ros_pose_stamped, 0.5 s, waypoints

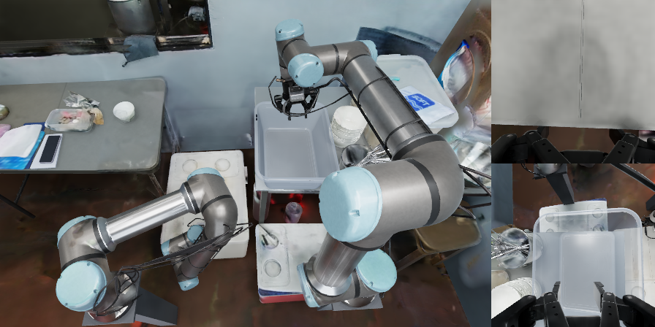R 499 -250 1083, -8 -20 -98, 6 98 -21, 50. L 279 162 349, 10 2 -99, 0 -100 -2, 87. Camera -160 -40 1799, 55 -2 -84, -5 -100 -1
right_pose: {position: {x: 0.4986, y: -0.2496, z: 1.0826}, orientation: {x: -0.034, y: -0.993, z: 0.103, w: 0.037}}
right_gripper: {position: 0.0503}
left_pose: {position: {x: 0.2790, y: 0.1622, z: 0.3486}, orientation: {x: -0.999, y: -0.001, z: -0.049, w: 0.009}}
left_gripper: {position: 0.0871}

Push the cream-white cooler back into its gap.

right_pose: {position: {x: 0.4982, y: -0.2494, z: 1.0828}, orientation: {x: -0.034, y: -0.993, z: 0.105, w: 0.037}}
right_gripper: {position: 0.0501}
left_pose: {position: {x: 0.3340, y: 0.1593, z: 0.3486}, orientation: {x: -0.998, y: -0.003, z: -0.055, w: 0.006}}
left_gripper: {position: 0.0875}
